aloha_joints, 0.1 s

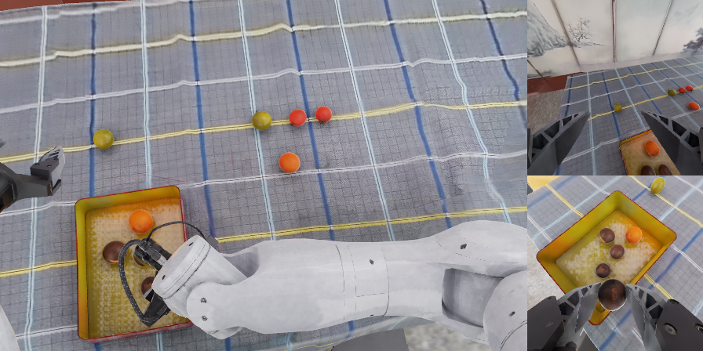R joints -50 -76 5 -103 97 44 -66, 286 133 86, 29 30 -91, 70 -71 0, 40. L joints 92 -81 -115 -118 27 52 -61, 460 301 239, 78 -21 -59, -27 -96 -1, 79. Camera 89 15 901, 40 -5 -92, -13 -99 0
[1.604, -1.420, -2.007, -2.059, 0.471, 0.912, -1.067, 1.00, -0.875, -1.335, 0.084, -1.795, 1.691, 0.770, -1.149, 0.51]

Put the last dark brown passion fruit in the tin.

[1.604, -1.420, -2.007, -2.059, 0.471, 0.912, -1.067, 1.00, -0.847, -1.578, 0.059, -1.550, 1.691, 0.751, -1.144, 0.45]
